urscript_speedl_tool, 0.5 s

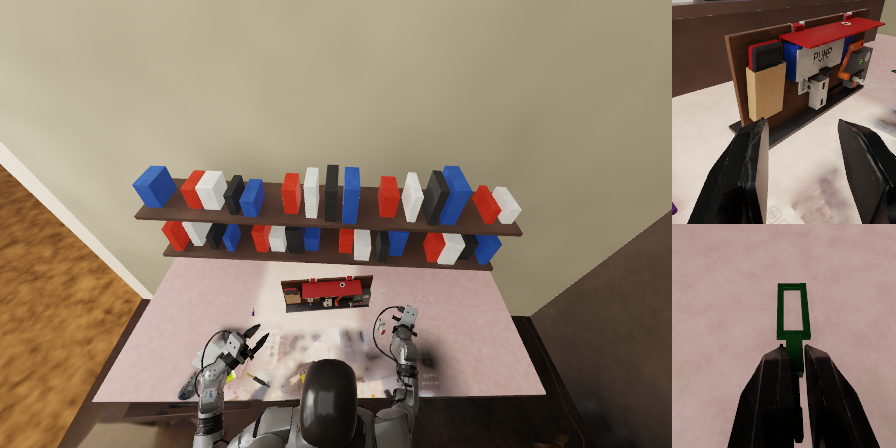R 320 1010 453, 36 56 74, 90 0 -44, 8. L -216 846 327, 61 8 79, 79 1 -61, 38. Camera 1021, 2 72 70, 100 -3 0

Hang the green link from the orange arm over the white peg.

speedl(in_tool([0.017, -0.008, -0.019, 0.09, -0.01, -0.06]), a=5) # right
rq_move(255) # right
speedl(in_tool([-0.005, 0.021, 0.042, -0.14, -0.08, 0.04]), a=5) # left
rq_move(135) # left
